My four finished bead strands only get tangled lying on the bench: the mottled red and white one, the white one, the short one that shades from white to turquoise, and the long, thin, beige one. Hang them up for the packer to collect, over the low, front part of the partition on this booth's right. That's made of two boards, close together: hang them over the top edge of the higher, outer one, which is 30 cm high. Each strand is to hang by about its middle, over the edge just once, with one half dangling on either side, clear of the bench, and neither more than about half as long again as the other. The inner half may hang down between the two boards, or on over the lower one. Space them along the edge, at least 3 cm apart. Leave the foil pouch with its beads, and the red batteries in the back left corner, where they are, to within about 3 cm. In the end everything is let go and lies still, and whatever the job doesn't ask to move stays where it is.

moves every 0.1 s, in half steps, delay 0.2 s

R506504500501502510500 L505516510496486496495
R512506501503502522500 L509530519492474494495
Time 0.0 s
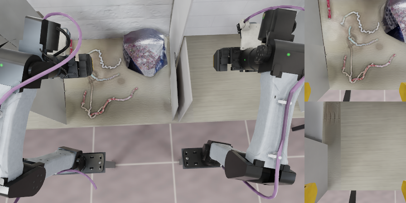C572 R566644329496589546600501506093 L440643325499588547600499504093

R516508501504502532500 L516556533487454489488
R508508504506498536500 L518572545485440487491
R500508508508492540500 L517580553485426485486
R495508510510490543500 L515578555487420485491
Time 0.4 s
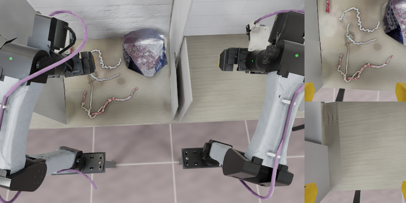C572 R572646328489587547599514498093 L444651329497592538597494523078

R495506510510490541500 L513576555487418485487
R492504508510490539500 L513578553487416485491
R484498507508488529500 L515576553487416485486
R480498505507488520500 L519570553489416485491
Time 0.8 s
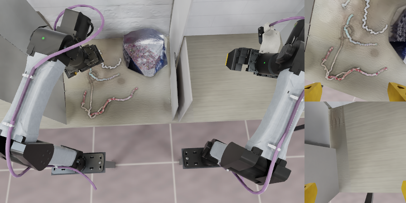C572 R575647329476583550595530497093 L447666336492597525582492557061

R478496503505488514500 L521564555491418485487
R480498499503492510500 L525562553491418483491
R484498499502492508500 L527566550487418481486
R486500497502494508500 L527572548485418479491
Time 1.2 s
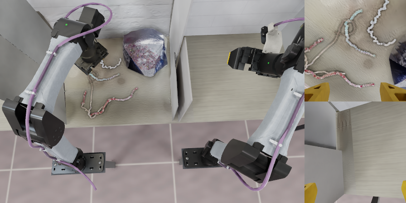C572 R574647330472581551594533500093 L449677344490598515558494581046

R488498497502494508500 L530590540485418477487
R490500497500496506500 L526606531487418477491
R494502496 L519616511493432480492
R496504496 L513626491499448482500
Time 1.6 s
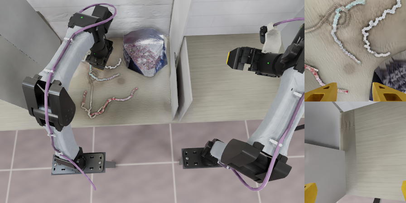C572 R572647330468579552593536503093 L455690352496600507524495597029

R498504498 L507608480503466488500
R500502498 L507574490511478491500
L507522510515488491500
L507494514514492493500
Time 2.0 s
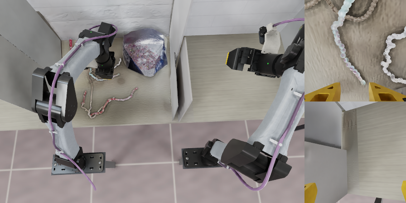C572 R572647330467579551593537503093 L455711347499600502505498600026

L505480510510494495500
L502480500506496496500
L500480492
L499480488
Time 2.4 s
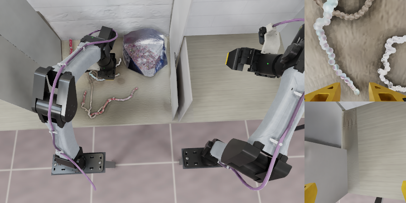C572 R572647329467580551593537503093 L457712350502600508503492600026

L499482490
L498490492
L497500490
L497506488494500502500
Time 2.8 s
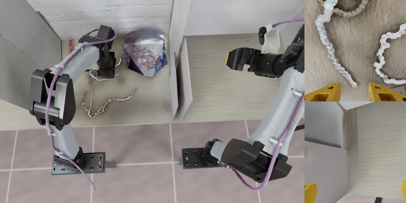C572 R572647329467580551593537503093 L457709350503599510501490599026

L497506490494500502500
L496504492
L498504494
L498504498
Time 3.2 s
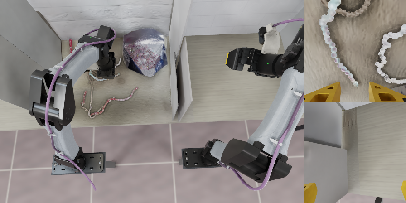C572 R572647329467580551593537503093 L457710349503600509501491600026

hold
hold
hold
hold
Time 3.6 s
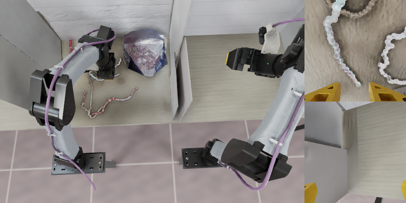C572 R572647329467580551593537503093 L456710348503600508501492600026

L493504488498494500500
L483506475494488502500
L485510475494484502500
L489506487496482500500
L494508500498482500500
L496514502496482500500
L496520500496486502500
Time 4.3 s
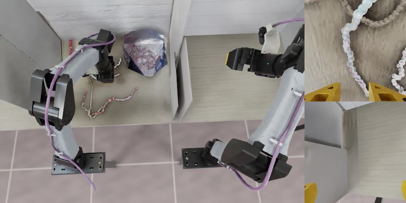C572 R572647329467580551593537503093 L455712345501600504494496600026

L496526500494490502500
L496530500492494502500
L496532500492496502500
L498532502492498502500
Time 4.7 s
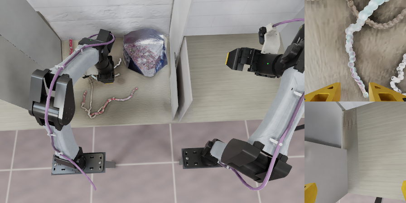C572 R572647329467580551593537503093 L455714345501600502489498599026

L498528504494498502500
L498528504494498502500
L498528506494498502500
L500528508494498502500
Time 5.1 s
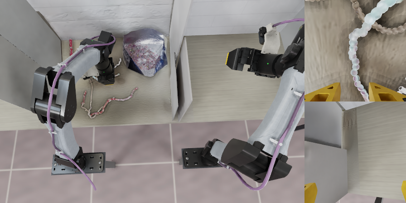C572 R572647329467580551593537503093 L455716344500600500489500599026

L500524508496498502474
L499518510498498502474
L498518506498498502490
L498518506498498502494
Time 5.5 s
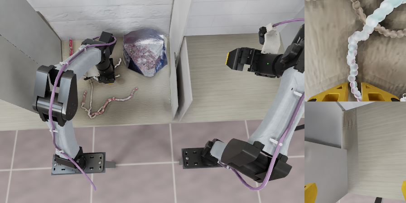C572 R572647329467580551593537503093 L455717344500600498489502599006

L498518506498498502494
L498518506498500502494
L498516506
L500516506
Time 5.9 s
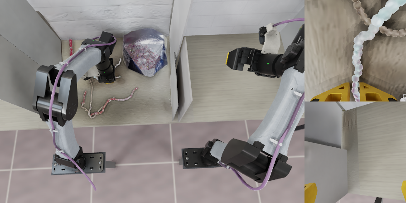C572 R572647329467580551593537503093 L455717344500600498488502599006

L500516506
L498516506
L498516506
L498516506
L500516506
L498516506
L504476502510514501494
L510436499518528499494
L516392493532548498494
L523352491544564498494
